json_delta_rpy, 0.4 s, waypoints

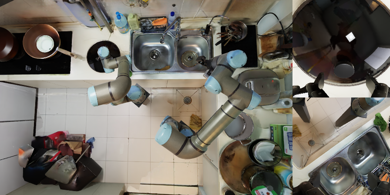R 380 -21 521, -2 26 -96, -8 96 26, 87. L 74 733 101, -4 47 -88, -100 -9 0, 79. Camera 18 -5 1530, 1 12 -99, 65 -76 -9

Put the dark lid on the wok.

{"right": {"position": {"x": 0.0, "y": 0.2, "z": -0.1}}, "left": {"position": {"x": -3.1, "y": 20.4, "z": -43.6}, "rotation": {"roll": -0.4, "pitch": 0.2, "yaw": 0.0}, "grip": 0.82}}
